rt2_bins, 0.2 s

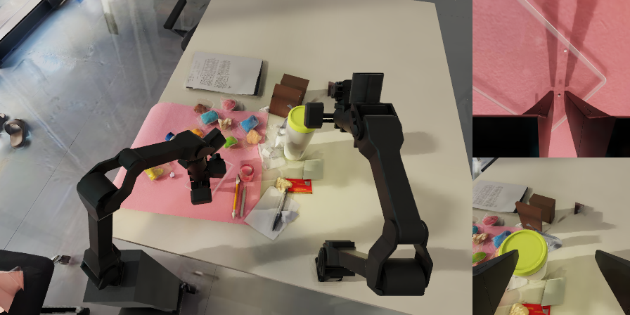R 357 -317 283, 76 -2 -65, -3 -100 1, 86. L 272 64 15, -1 0 -100, -99 -13 1, 11. Camera -125 -46 856, 51 -1 -86, -2 -100 0

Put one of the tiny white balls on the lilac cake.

0 128 128 128 128 128 128 0 128 128 128 128 128 128 255
